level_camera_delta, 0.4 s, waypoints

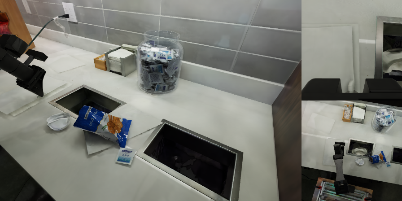R -479 385 536, 23 86 45, 89 0 -45, 7. Camera 410, 2 60 80, 100 -3 0

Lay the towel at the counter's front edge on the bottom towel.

R504488507504501497493
